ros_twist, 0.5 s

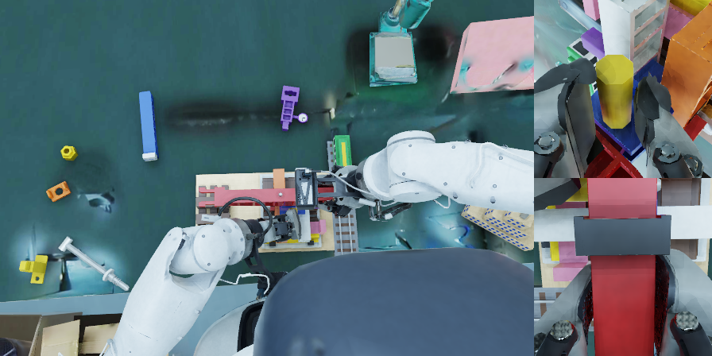R 367 -69 142, 3 51 -86, 100 -5 1, 28. L 320 -8 115, 23 -68 -69, 3 72 -70, 19. Camera 170 52 1050, 26 -2 -97, -7 -100 0

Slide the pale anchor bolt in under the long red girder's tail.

right_twist: {linear: {x: 0.000, y: 0.000, z: 0.000}, angular: {x: 0.00, y: 0.00, z: 0.00}}
right_gripper: {position: 0.000}
left_twist: {linear: {x: -0.003, y: 0.013, z: 0.014}, angular: {x: 0.00, y: 0.00, z: 0.00}}
left_gripper: {position: 0.033}
